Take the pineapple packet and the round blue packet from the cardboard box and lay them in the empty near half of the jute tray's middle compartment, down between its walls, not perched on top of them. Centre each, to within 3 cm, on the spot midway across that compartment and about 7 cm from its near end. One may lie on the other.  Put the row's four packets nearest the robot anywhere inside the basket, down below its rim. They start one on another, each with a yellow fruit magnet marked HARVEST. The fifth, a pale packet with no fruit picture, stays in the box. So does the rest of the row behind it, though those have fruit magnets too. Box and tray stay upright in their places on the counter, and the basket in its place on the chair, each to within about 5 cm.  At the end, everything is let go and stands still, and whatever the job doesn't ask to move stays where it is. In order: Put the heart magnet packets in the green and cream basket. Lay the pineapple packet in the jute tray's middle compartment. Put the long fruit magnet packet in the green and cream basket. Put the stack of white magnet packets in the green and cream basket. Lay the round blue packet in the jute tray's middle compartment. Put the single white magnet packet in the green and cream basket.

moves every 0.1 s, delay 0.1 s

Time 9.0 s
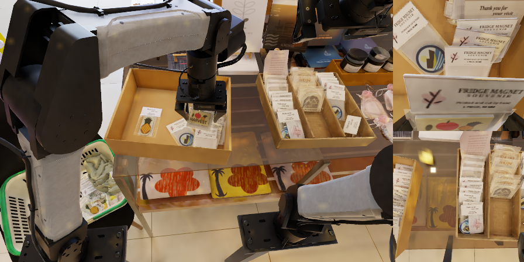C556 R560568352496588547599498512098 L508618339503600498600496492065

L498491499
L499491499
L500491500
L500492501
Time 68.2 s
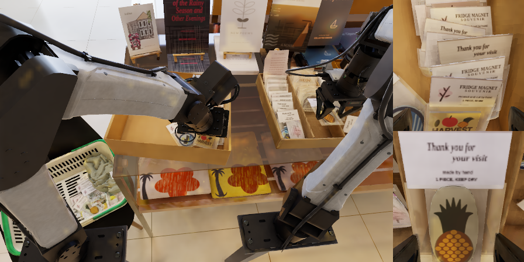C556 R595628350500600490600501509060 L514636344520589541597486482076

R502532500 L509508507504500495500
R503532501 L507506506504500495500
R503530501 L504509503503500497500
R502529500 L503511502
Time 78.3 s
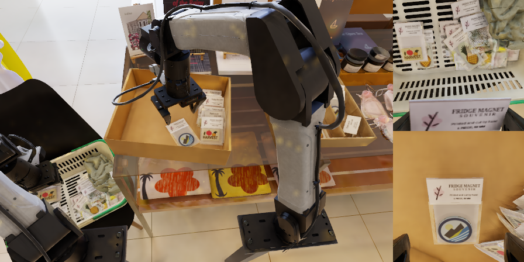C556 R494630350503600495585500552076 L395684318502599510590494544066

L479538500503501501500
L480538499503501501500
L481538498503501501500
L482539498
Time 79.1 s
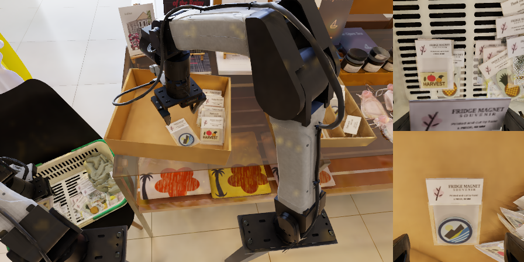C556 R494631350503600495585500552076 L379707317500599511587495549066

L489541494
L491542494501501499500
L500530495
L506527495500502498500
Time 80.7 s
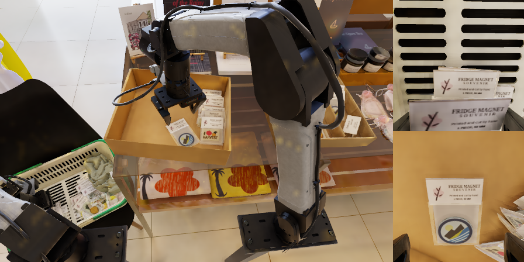C556 R494631350503600495585500552076 L370732315499599512585495552066

L512512497501503498500
L513509496501503498500
L513507496500503498500
L513507496500502498500
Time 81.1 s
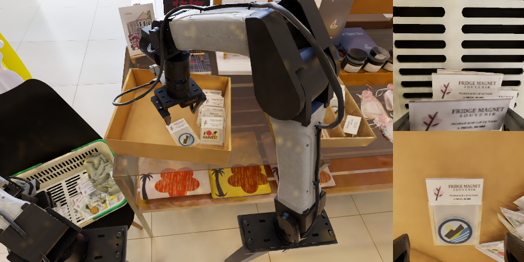C556 R494631350503600495585500552076 L370734315499599512586495552066

L513507496500502498500
L512507496500502498500
L512506496500502498500
L511504497500502498500
L508502498
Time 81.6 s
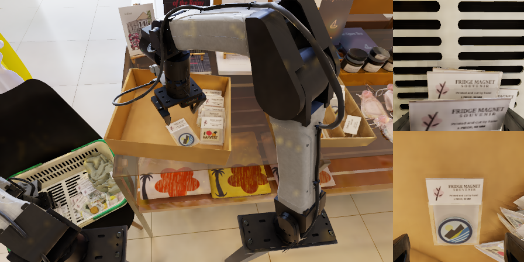C556 R494631350503600495585500552076 L371735314499599512586494551065

L506501499
L504501499
L503500499
L502500500
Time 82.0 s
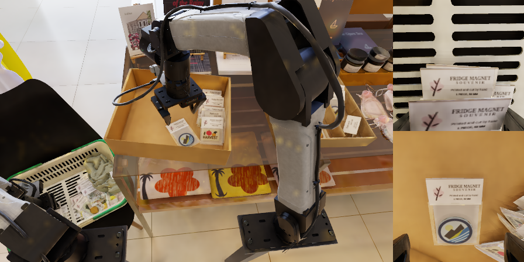C556 R494631350503600495585500552076 L372735314500599512586494550065

hold
hold
hold
R496512502500499499500 L500500500500500500514
R493524504499499498500 L500500500500500500511
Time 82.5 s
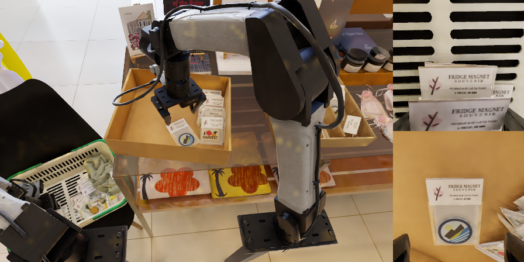C556 R494631350503600495585500552076 L372735314500599512586494550068

R493530504 L500500500500500500507
R492528505
R492518507503499503500 L502485500
R492512508504499504500 L503470501
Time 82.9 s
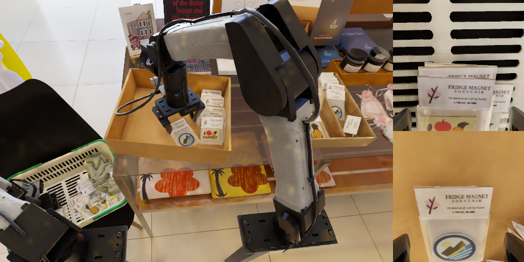C556 R494640349507599490585499552076 L373735314500599512586494550077

R491509508504499504500 L500460503501501501500
R492508507504499503500 L492449512502502504500
R493507507504499503500 L486444521504504507500
R493506506503499503500 L492442521504505507500
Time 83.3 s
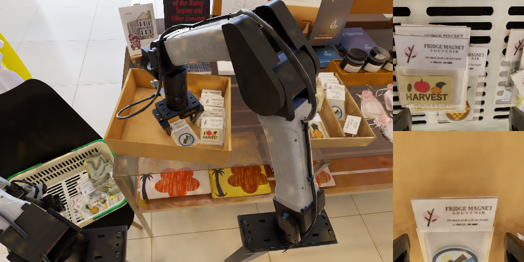C556 R494642349506599491585499552076 L380728311505599510586491550077

R494505506503499502500 L493454518503504506500
R493504506503499502500 L497457515503504505500
R494504506503499502500 L500456514503504504500
R494504506503499502500 L502449516503504505500
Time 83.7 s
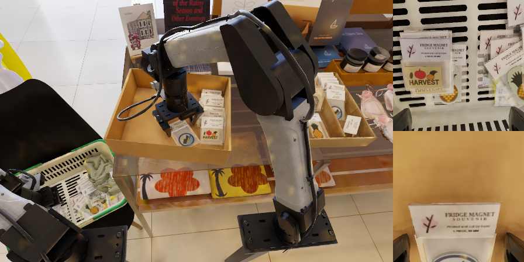C556 R494644349506599491585499552076 L383715313504599510589492545077

R494504505503499502500 L497455517503503505500
R494504505503499502500 L500456516503503505500
R494503505503499502500 L503455513502503504500
R495504505503499502500 L510449511501503503500
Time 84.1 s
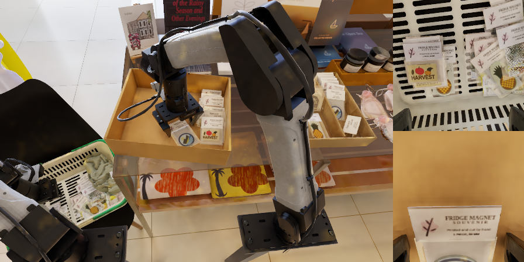C556 R494644349506599491585500552076 L386703316501599513592494540077

R495504505503499502500 L507457509501502502500
R494504505503499502500 L506458510501502502500
R494504505503499502500 L508457507500502502500
R495504505503499502500 L515451506500502501500
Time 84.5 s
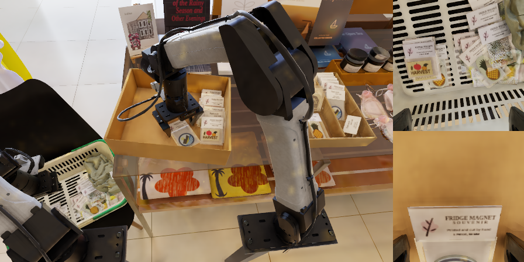C556 R494644349506599491585500552076 L389693318500599513593495536077

R495504504502499502500 L510458507
R495504504 L510458506500501501500
R496504504 L513458504499501501500
R495504504 L518454503499502501500
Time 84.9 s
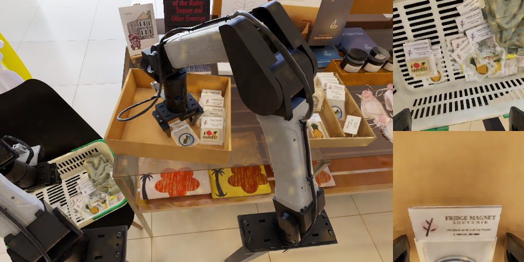C556 R494644349506599491585500552076 L394680320500599514595495531077

R495504504 L514459503
R496504504 L511464502499501501500
R496504504 L511470498
R496504504 L511472498497500500500
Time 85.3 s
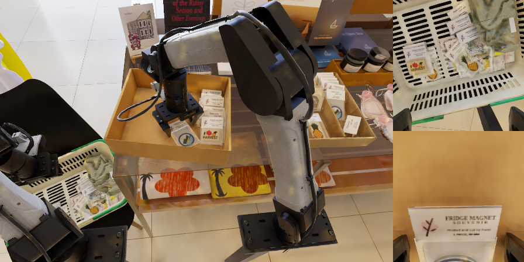C556 R494644349506599491585500552076 L397671323499599516596496527077

R496504504 L509473498
R495504504 L507476499498499501500
R496504504 L505479498
R496504504 L503481499499499502500
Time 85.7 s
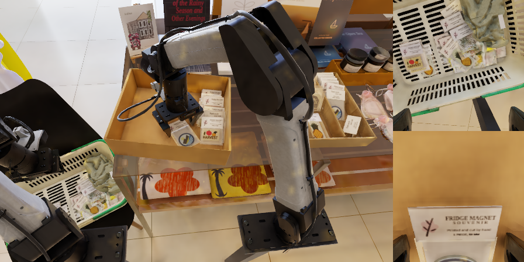C556 R494644349506599491585500553076 L401665323501599515597495526077

R496504504 L502481499
R496504504 L502481499
R495504504 L502481499
R496504504 L501483499499499503500
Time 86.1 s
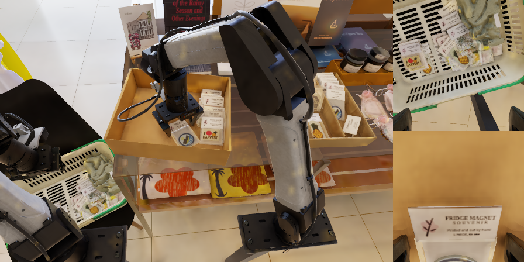C556 R494644349506599491585500553076 L402663323501599515597495525077

R496504504 L500486499
R495504504 L498489498
R496504504 L497490499500498503500
R495504504 L496489499500498503500
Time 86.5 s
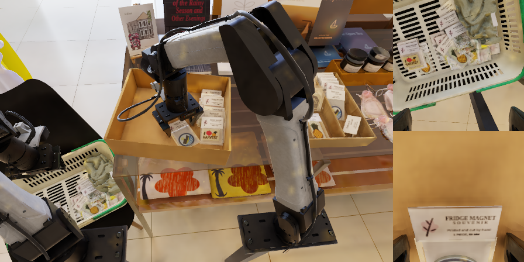C556 R494644349506599491585500553076 L403662323502599514597495524077

R496504504 L496489499500498503500
R496504504 L496491499500498503500
R496504504 L498495499
R495504504
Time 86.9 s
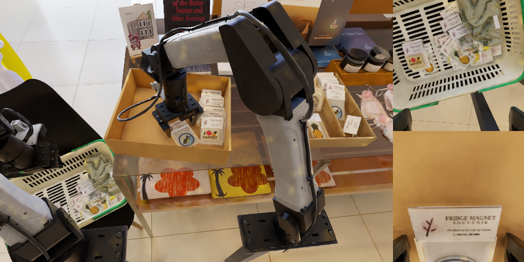C556 R494644349506599491585500553076 L402659323499599515597497525077

R495504504
R496504504
R496504504
R496504504
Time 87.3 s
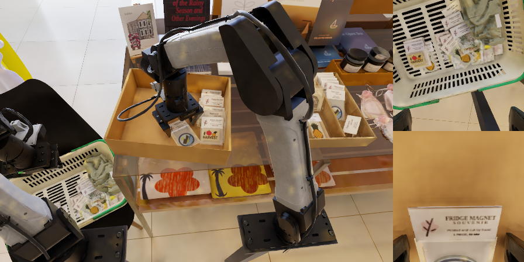C556 R494644349506599491585500553076 L402659323499599514596498526077

R495504504
R496504504502499501495
R496504504502499501495
R496504504502499501492
R496504503502500501492
R496504503502500501495
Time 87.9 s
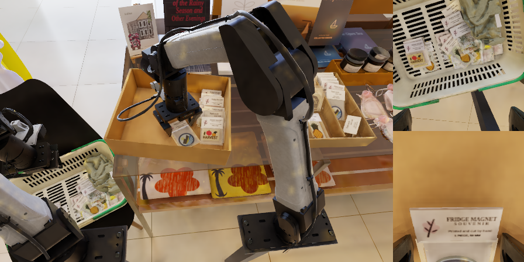C556 R493644350505600492585500553066 L402659323499599514596498526077

R497504503
R497504502
R497504502
R497504502
R497504502501500501495
R497504502501500501495
R497504502501499501492
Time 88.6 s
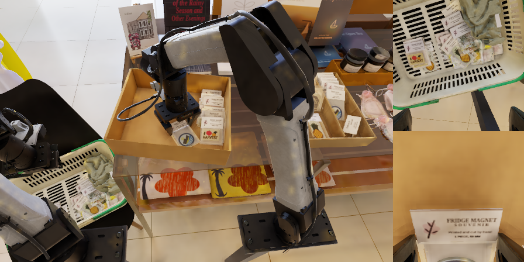C556 R493644350505600492585500553062 L402659323499599514596498526077

R497504502501500500492
R497504502501500500492
R498504502501500500495
R497504502501500501506
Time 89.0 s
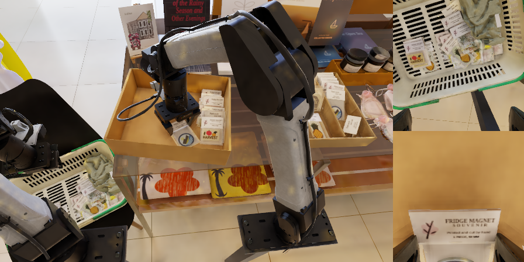C556 R493644350505600492585500553060 L402659323499599514596498526077

R497504502
R497504502
R498504502
R498504502
R498504502
R498504502
R498504502
R498504502
R498504502
R498504502
R498504502
R498504502
R498504502
R496501501 L502485501
R495499500 L504471502500501500500
R494498499 L505465502
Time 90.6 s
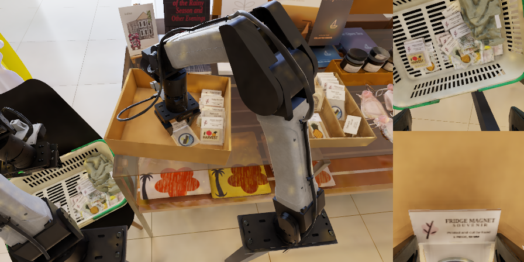C556 R493644350505600492585500553060 L402656323498599515597498525077

R493494499 L511462504499502499500
R492490499 L517462505498503498500
R491486499 L523460505497504498500
R490486500 L517470502497502498500
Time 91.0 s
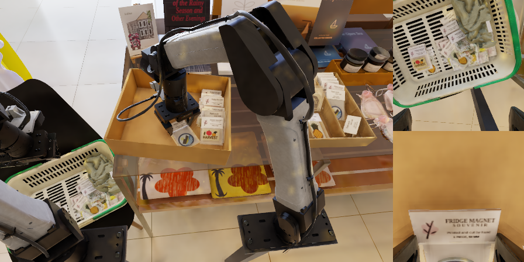C556 R492644349505600492584500554060 L407644326497598518598499520077

R492473502 L522463503496502499500
R495460504 L528455504496503499500
R498439504 L536447509498505500500
R503422500 L537447508499504500500
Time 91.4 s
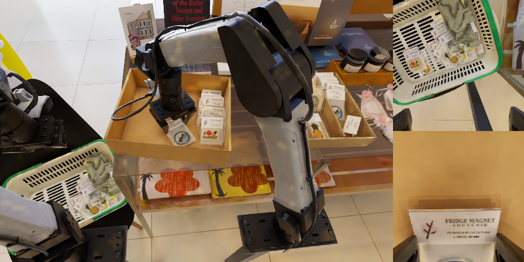C556 R489641350504600494584500555060 L414634330499598518599499514077

R515421497499504499500 L536462502497502498500
R529426494498506498500 L533473499496500498500
R532442490498505498500 L521483497496498498500
R540455494498507498500 L522483501499498499500
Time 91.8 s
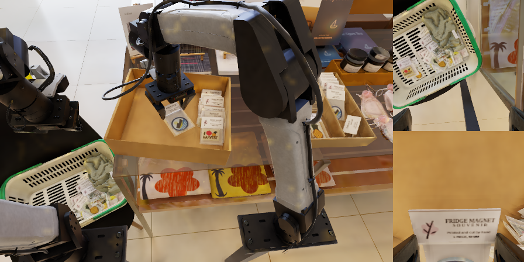C556 R491626351504600493585500553060 L428622333502598520600497505077

R545463497499509499500 L525481505501499499500
R551469497499509499500 L533480509503501498500
R555473495499509499500 L536481511504500498500
R554475495499508500500 L536485511505499497500
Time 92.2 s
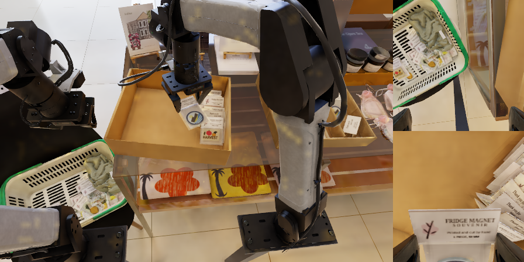C556 R501622353504600492589500546060 L437619334504598521600495502077

R552476496500508500500 L538488511506499496500
R550477497500507500500 L537490513507498495500
R549477498501507501500 L538492514507498495500
R549478498501507501500 L539494516508498495500
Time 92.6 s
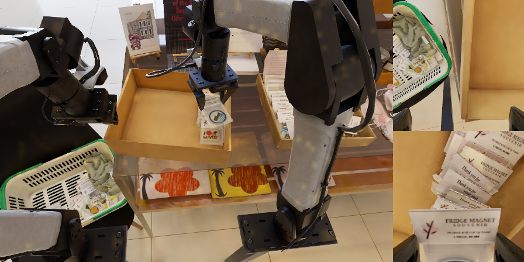C556 R516622354504599489593500536060 L450617335509597523600492497077

R548478498501507501500 L540496517508498494500
R548479499502507500500 L540497518508498494500
R547479498502506500500 L539499518508498494500
R547480497502506500500 L540501518508498495500
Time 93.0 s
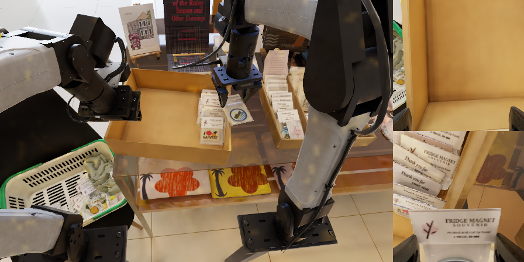C556 R532621356503599487597501526060 L466615338516594530599486492077

R547479498502506500500 L540503518507498495500
R548480497502506500500 L540505519507498496500
R548481497502505499500 L539505521507498496500
R547483496502504499500 L540504522507498496500
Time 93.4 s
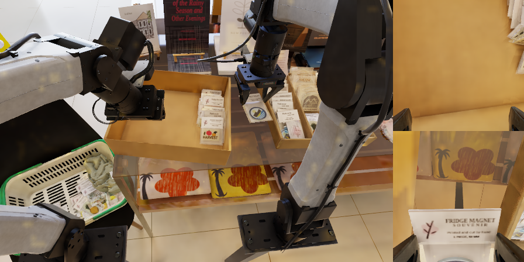C556 R544621358501599486598502518060 L478616339522591534597481488077

R547484496502503498500 L541503523508498496500
R546485496502502498500 L542500524509498495500
R545487496502502498500 L544496526510498494500
R542488497 L545495528511498494500
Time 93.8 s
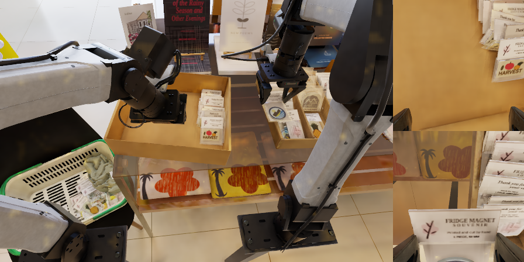C556 R559621359499599486599503510060 L492619340527589536596478483077

R539490498501500497500 L547495529511498494500
R537492499 L545499528511498494500
R537494501501500497500 L542503527510497494500
R538495503 L537508525509496495500
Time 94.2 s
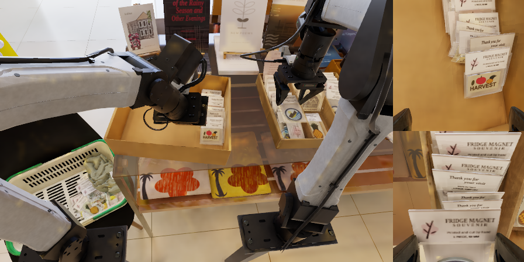C556 R569622358499599486600503509060 L503621342531587539595476480077

R538494505502500497500 L534511523509496496500
R538493506502499497500 L531513522508496496500
R538493506502498497500 L528516520507496497500
R529490504502498497500 L520510519506496497500
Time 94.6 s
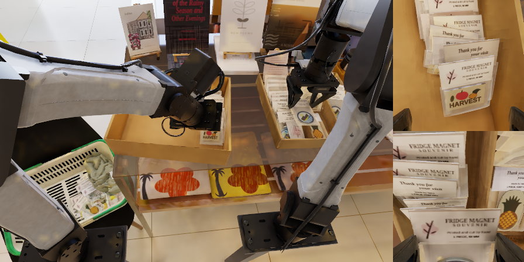C556 R578626359498599485600503507060 L512627344532585541594474479077

R527490504502498497500 L513504518506496498500
R525489504503498497500 L508498517506496498500
R527490504503499497500 L506499516505496499500
R522489503502499497500 L505500514504497499500
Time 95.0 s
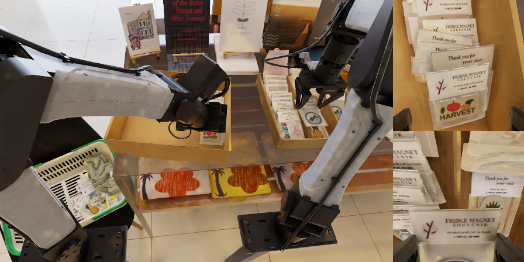C556 R585628360498599486600503508060 L514629345533584543594473479077

R520488503502499497500 L505500513504497500500
R518487503502499497500 L505500512503498500500
R519487503502499497500 L504497509503498499500
R519487502502500497500 L504495507
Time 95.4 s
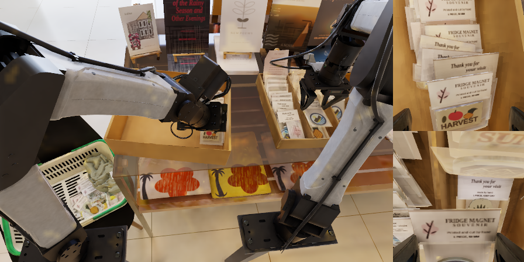C556 R589629360498599486600503508061 L515630347532583545595475481077

R519488502501500497500 L502496503
R518488502501500497500 L501498501
R517487502501500497500
R514486501501500497500
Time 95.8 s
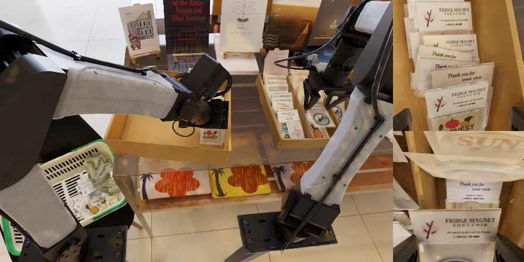C556 R591630361498599486600503508061 L516629348532582547595474481077

R512485500502500497500
R510485500501500497500
R510485500501500497500
R510485500501500497500
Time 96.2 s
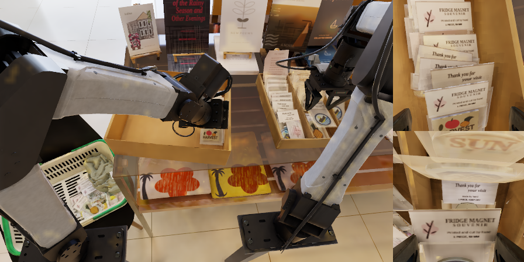C556 R592630361498599486600503509061 L516629349532582547595474481077

R510485500501500497500
R508487498
R503490495
R499493494
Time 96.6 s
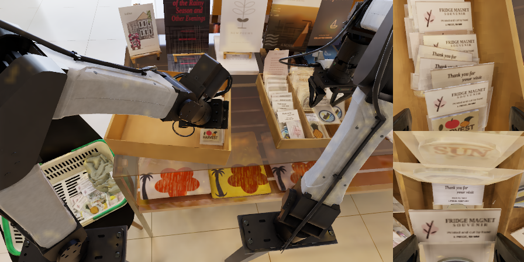C556 R595628362501599488600500509061 L516629349532582547595474481077

R498494495
R499494498
R499495499
R500495500
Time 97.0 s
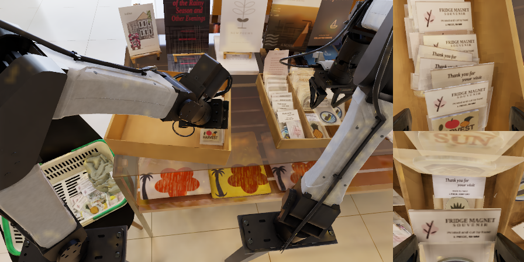C556 R594627361500599486600501509061 L516629349532582547595474481077

R500496501
R500496501
R500497501
R500498501
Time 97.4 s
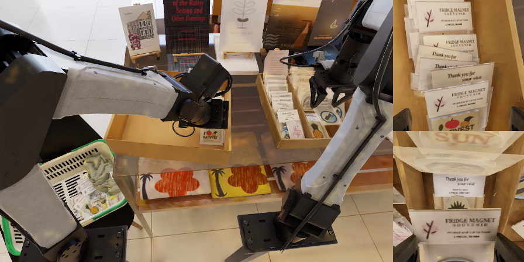C556 R594627361500599486600501509061 L516629349532582547595474481077

hold
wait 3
R500511499 L504510503
R501520498 L507521505
R501528498 L507525505
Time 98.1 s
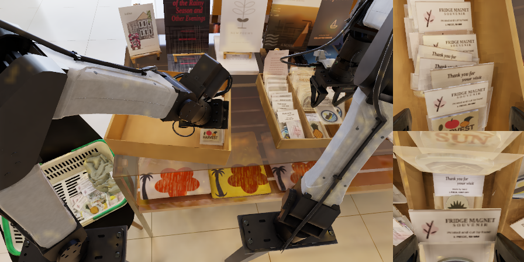C556 R594627361501599487600501509061 L516630349532582547595474481077

R501532499 L505526504
R502530502 L503518503
R502530503 L501516501
R502528503 L499518499
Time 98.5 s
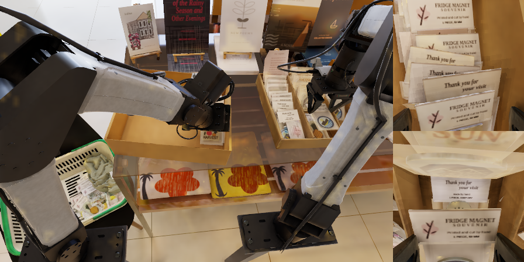C556 R594632360501599487600500509061 L518634350533582547594473480077

R502527502 L497520498
R501524501 L497518497
R500523499 L496517497
R500522498 L496517496
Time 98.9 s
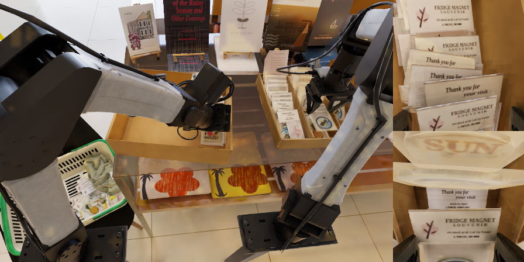C556 R595633361502599489600499509061 L518635351534581548594473480077

R500521497497500502500 L496517496498500502500
R499521497497500502500 L495517496498500502500
R499521497497500502500 L495517495498500502500
R499518497497500502500 L495517495497500503500
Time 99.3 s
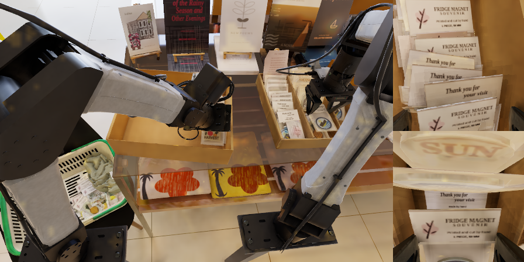C556 R595636361501599488600500509061 L519635351534580550594472480077

R499511498 L494516494496500503500
R500504500500500500514 L497505497498500501495
R500501500501500500506 L499496499500500500495
R499500500 L499497500500500500492
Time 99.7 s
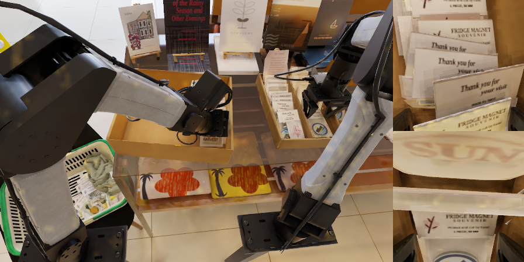C556 R595639361501599487600500509068 L518640350533582547594473481073

L498497500500500501493
L497497500500500501495
R499498500 L496497500
R499498500 L496498500
